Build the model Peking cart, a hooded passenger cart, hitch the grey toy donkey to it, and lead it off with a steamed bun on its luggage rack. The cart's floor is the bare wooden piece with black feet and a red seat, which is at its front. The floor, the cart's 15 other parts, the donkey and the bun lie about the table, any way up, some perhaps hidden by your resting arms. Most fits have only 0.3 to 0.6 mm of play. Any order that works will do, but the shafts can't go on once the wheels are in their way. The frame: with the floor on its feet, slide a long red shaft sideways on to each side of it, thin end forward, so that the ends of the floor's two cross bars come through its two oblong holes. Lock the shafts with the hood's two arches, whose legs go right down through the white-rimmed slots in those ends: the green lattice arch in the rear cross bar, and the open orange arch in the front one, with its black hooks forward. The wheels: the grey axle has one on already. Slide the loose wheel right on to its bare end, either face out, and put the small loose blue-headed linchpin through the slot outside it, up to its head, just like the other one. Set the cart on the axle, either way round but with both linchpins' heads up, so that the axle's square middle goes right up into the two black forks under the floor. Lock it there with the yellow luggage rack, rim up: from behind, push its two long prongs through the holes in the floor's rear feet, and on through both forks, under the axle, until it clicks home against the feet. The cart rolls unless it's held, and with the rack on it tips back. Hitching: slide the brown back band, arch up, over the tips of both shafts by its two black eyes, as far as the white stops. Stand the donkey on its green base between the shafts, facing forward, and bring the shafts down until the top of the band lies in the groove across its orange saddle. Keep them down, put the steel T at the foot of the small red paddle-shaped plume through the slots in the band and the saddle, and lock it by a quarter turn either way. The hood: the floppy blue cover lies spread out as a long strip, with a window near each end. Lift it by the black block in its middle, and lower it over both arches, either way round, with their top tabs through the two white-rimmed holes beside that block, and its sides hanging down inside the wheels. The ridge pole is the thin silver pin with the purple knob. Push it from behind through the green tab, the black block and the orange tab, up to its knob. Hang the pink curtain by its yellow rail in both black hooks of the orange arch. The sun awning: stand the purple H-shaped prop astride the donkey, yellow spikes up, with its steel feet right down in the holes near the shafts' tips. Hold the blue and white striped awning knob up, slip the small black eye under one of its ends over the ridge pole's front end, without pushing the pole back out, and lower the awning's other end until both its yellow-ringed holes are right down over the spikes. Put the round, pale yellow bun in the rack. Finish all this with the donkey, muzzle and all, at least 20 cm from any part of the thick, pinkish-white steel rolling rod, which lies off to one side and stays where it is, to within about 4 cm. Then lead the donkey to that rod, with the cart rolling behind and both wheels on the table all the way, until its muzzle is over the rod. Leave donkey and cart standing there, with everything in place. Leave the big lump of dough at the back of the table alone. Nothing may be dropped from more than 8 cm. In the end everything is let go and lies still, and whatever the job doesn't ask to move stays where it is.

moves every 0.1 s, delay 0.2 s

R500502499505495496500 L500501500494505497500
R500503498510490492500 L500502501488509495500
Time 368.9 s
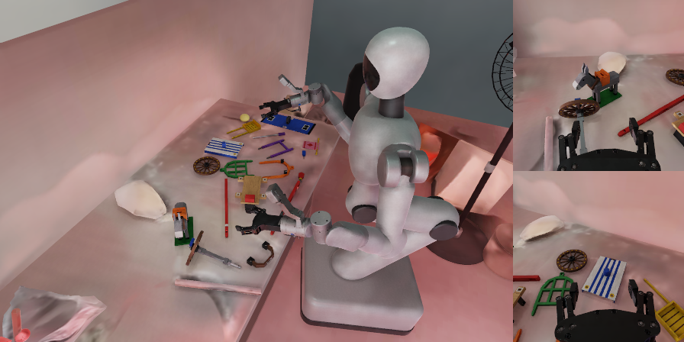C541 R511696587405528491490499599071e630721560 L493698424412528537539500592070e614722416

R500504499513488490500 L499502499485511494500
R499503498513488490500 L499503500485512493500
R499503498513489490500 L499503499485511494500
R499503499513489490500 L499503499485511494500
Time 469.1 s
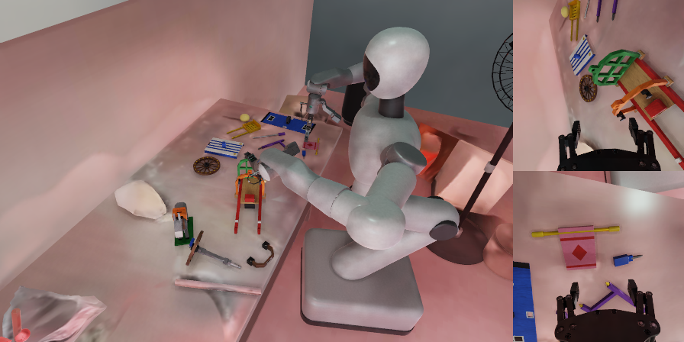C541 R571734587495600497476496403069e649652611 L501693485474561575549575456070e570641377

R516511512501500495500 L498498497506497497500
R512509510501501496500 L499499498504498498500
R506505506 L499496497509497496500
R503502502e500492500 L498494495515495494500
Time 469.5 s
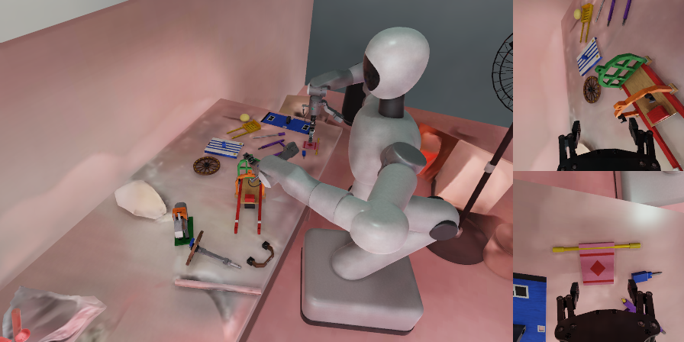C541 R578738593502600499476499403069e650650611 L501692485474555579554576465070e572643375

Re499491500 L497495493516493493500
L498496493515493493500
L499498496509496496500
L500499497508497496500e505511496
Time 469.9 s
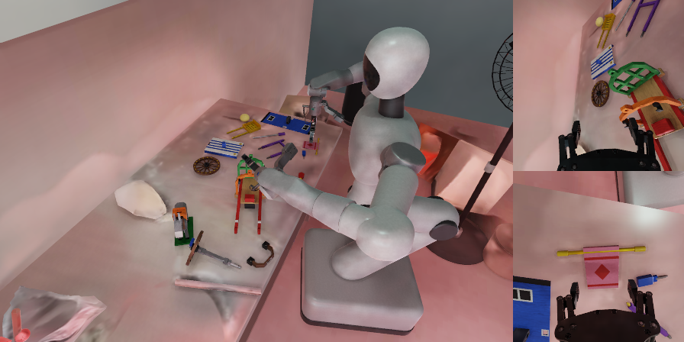C541 R579739593503600499475500403069e650648611 L500689483471539587563576487070e575646373

L500495497512496494500e506513496
L499498496510496495500
L498498496510496496500
L498495496513496494500
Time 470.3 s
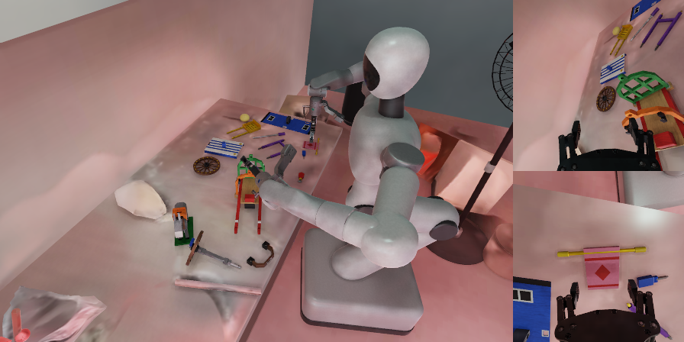C541 R579739593503600499475500403069e650648611 L500688482469530590568573499070e577650371

Re499493500 L499498495509497495500
Re499493500 L499501497503498498500
R502501500
hold
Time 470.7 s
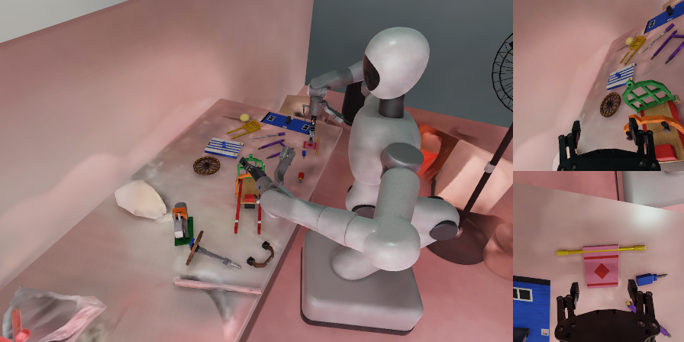C541 R578739593503600499475500403069e649647611 L499687481467520592572569511070e578652370

hold
hold
R500509500
R500517500500499501500
R503515500
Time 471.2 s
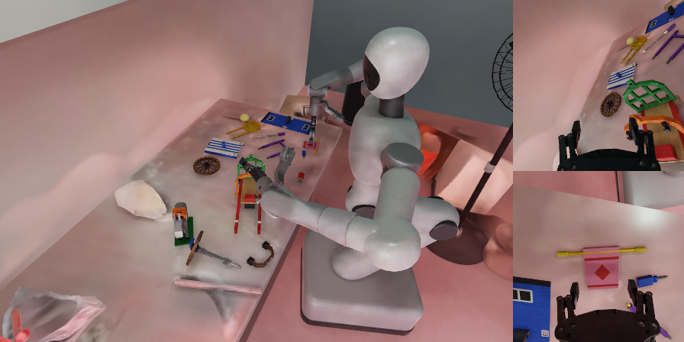C541 R578740593502600499476500403069e649647611 L499687481467520592572568511070e579652370

R503513500
R501513500
R502512500
R502510500
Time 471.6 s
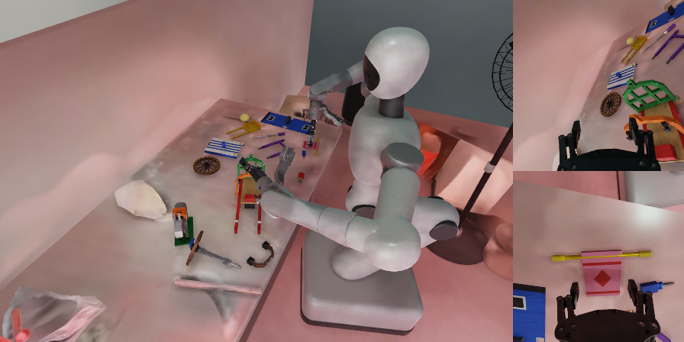C541 R578745593501600499477500403069e647647612 L499687481467520592572568511070e579652370

R502507500
R502506500
R502507501
R502506501
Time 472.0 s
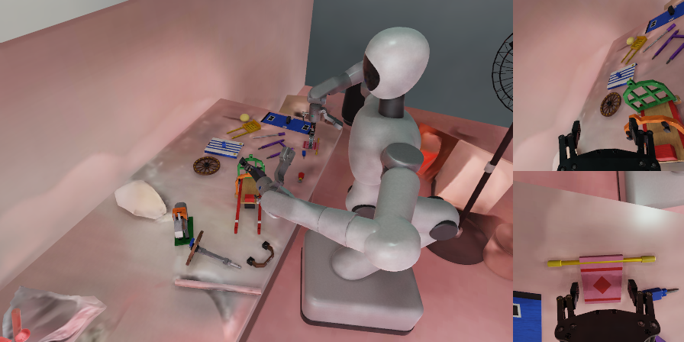C541 R578748593502600499477499403069e646647612 L499687481467520592572568511070e579652370

R502505501
R501506501
R501506500
R502503500
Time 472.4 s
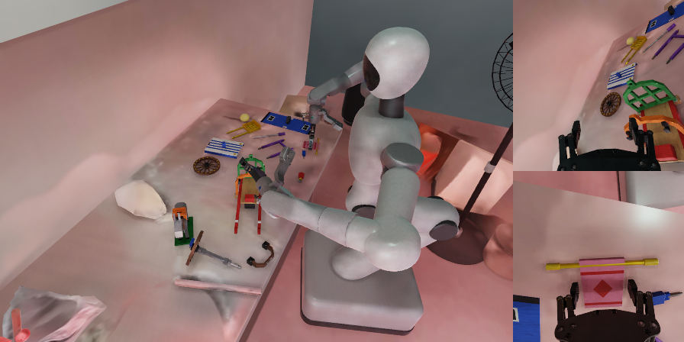C541 R578750593502600499476499403069e645647612 L499687481467520592572568511070e579652370

R502501501
R502501501500500499460
R502501501500500499460e498496500
R501501501500500500460
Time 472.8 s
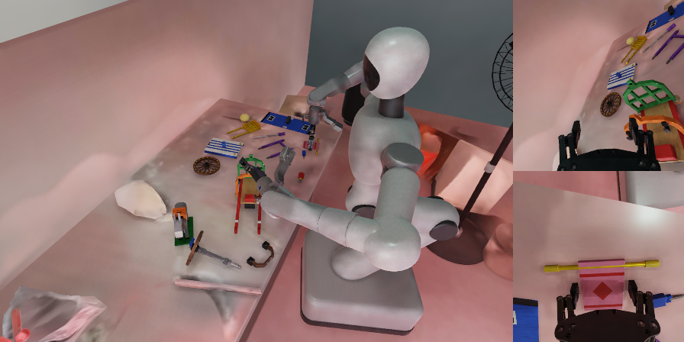C541 R578751593502600499477500403059e645647613 L499687481467520592572568511070e579652370

R501501501500500500460
R501501501500501500460
R501501501500501499460
hold
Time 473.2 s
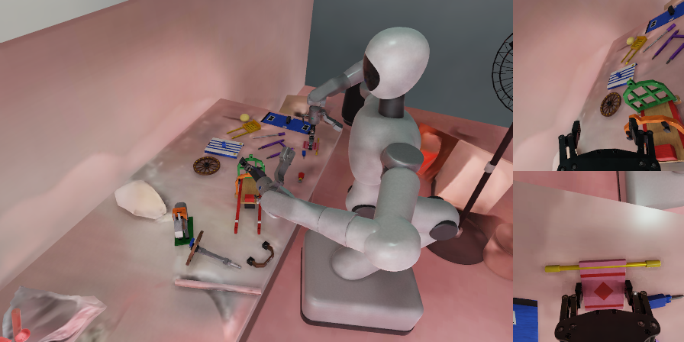C541 R578751593502600499477499403058e644647613 L499687481467520592572568511070e579652370

R502501501
R502501501
R502501501
R502501501
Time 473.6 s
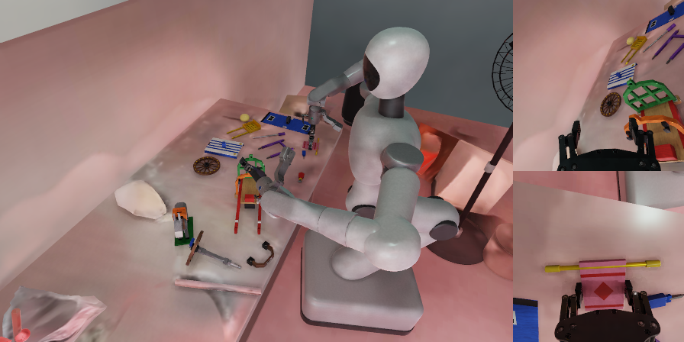C541 R578751593502600499476499403058e644647613 L499687481467520592572568511070e578652371

R502501501
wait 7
R496489493497501500490 L498501505
R490478485494503500490 L496502509
R482471484494503502490 L496503512
R479475480493503502490 L497502507
R476480476492504502490 L499501502
R476482476492504502490
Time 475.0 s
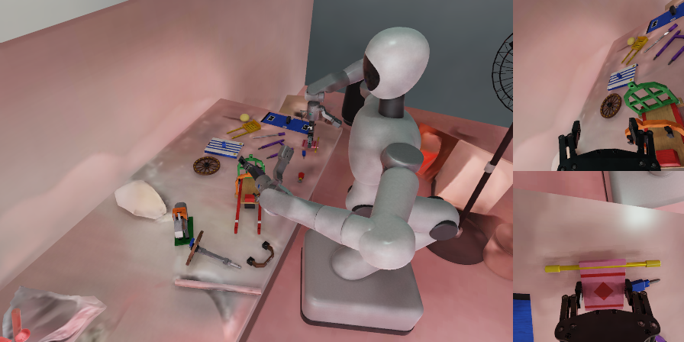C541 R574742585503599488471490405058e643647613 L499688484467520592572568511070e576652372

R476483475492504502490
R476483475491504501490
R477483475491504501490
R476483476492505501490
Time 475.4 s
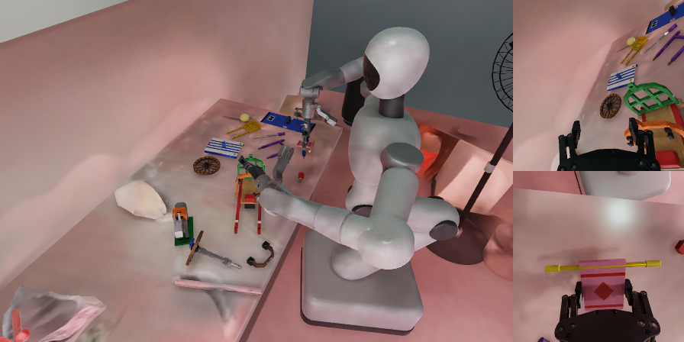C541 R566736574501597475465477409058e638649614 L498688484467520592572568511070e576652372

R476483474492505501490
R477483475491504501490
R477482475491504500490
R476482474491504500490
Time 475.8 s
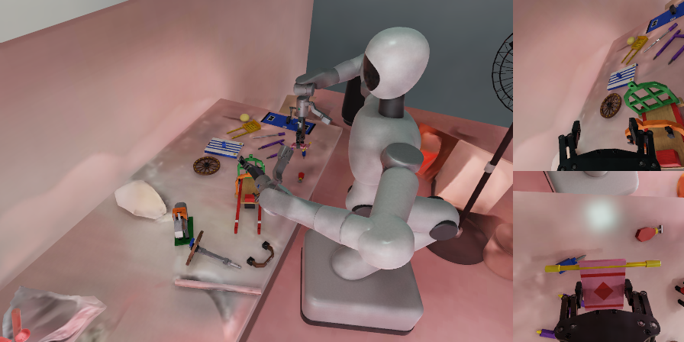C541 R558730564499593463459466415058e631650615 L498688484466520592572568511070e576652372

R477483474491504500490
R478483474491504500490
R477482474491504500490
R477482474491504500490
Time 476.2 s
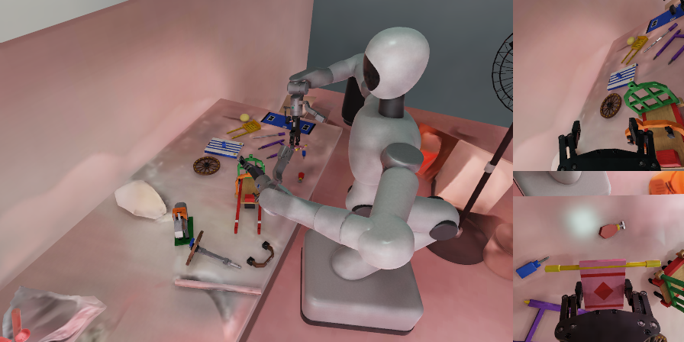C541 R549723553498587451453456424058e623651615 L498688484466520592572568511070e576652372

R477482474491504500490
R478482473490503499490e481510497
R478482474491503499490e481510497
R480485474491504498490
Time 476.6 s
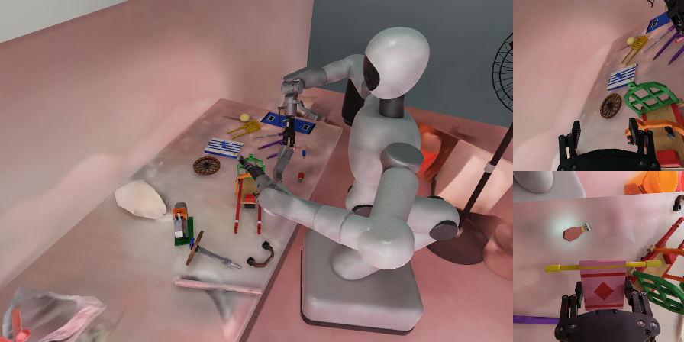C541 R540716542496580440449447433058e616653614 L498688484466520592572568511070e576652372

R479484473490504499490
R479483473490503499490
R479483474491503498490
R478482473490503498490
